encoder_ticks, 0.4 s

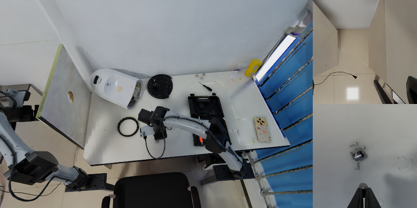R joints 62 131 119 -79 0 -35, 209 -8 80, 0 0 -100, 99 12 0, 6. L joints 42 90 110 -89 19 37, 273 568 300, 47 -1 -88, 0 -100 1, 98. Camera -102 15 956, 51 -2 -86, -6 -100 -1
2751,3537,3406,1154,2049,1650,6,2520,3074,3299,1040,2260,2474,98

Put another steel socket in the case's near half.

2590,3255,3055,1210,2053,1503,3,2520,3074,3299,1040,2260,2474,98
